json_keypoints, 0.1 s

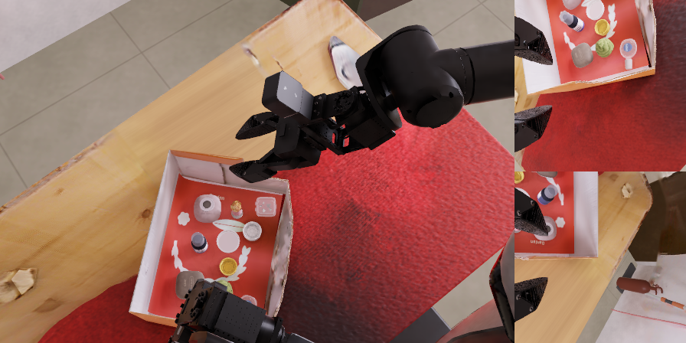R 494 4 149, 52 50 -69, 69 -72 0, 55. L 317 227 153, 29 20 -94, -52 85 2, 54. Camera 167 202 970, 31 -23 -92, -59 -81 0
{"right": {"points": [430.9, -55.8, 231.3, 468.0, 31.2, 148.6, 519.8, -22.6, 148.9]}, "left": {"points": [281.2, 203.7, 265.6, 297.4, 258.9, 154.0, 335.6, 196.0, 152.7]}}

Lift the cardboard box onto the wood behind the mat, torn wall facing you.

{"right": {"points": [433.7, -53.6, 230.5, 470.8, 33.4, 147.7, 522.7, -20.6, 148.0]}, "left": {"points": [281.5, 197.4, 261.0, 288.7, 252.9, 148.5, 336.8, 195.9, 148.2]}}
